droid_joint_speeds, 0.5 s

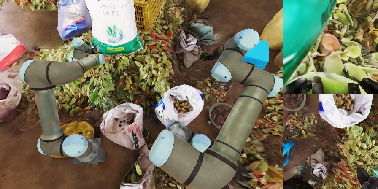R joints 55 -118 108 -104 -75 -33, 428 -405 778, 48 -2 -88, -2 100 -3, 88. L joints 86 -49 86 -146 -103 -112, 770 369 388, 29 -24 -93, -93 -31 -20, 37. Camera -147 -22 1421, 48 0 -88, 0 -100 0

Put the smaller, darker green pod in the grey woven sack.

[0.00, 0.00, 0.00, 0.00, 0.00, 0.00, 0.00, -0.01, -0.13, 0.05, 0.08, 0.00, -0.01, 0.61]
